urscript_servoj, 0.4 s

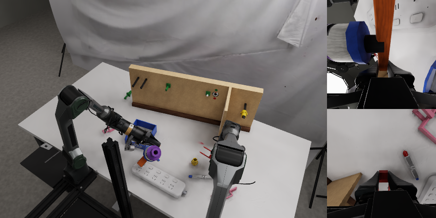R joints -4 115 -78 8 55 104, 377 -186 58, 4 13 -99, -100 9 -3, 23. L joints -12 99 -30 77 -51 82, 261 68 102, 26 -83 -49, 23 54 -81, 22. Camera -314 -331 1018, 60 38 -70, 53 -85 0
servoj([-0.0621, 2.0049, -1.3628, 0.1343, 0.9580, 1.8098]) # right
rq_move(197) # right
servoj([-0.2099, 1.7255, -0.5234, 1.3433, -0.8866, 1.4285]) # left
rq_move(199) # left

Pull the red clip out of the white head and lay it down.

servoj([-0.0921, 2.0927, -1.3491, 0.1323, 0.8888, 1.8859]) # right
rq_move(255) # right
rq_move(255) # left
